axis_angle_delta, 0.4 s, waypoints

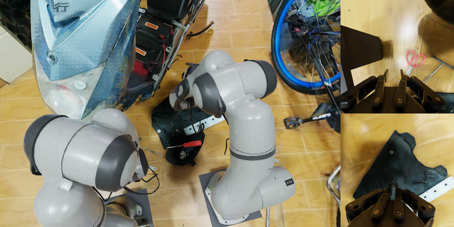R 499 -206 78, -2 1 -100, -45 -89 0, 12. L 152 141 131, -33 2 -95, 94 -8 -33, 40. Camera 87 -4 1212, 30 -7 -95, -23 -97 0

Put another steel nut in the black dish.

right position: -14.7 5.5 3.2; rotation: 0.04 0.14 0.99 6.7; gripper: 0.0
left rotation: -0.21 0.31 -0.93 0.1; gripper: 4.0
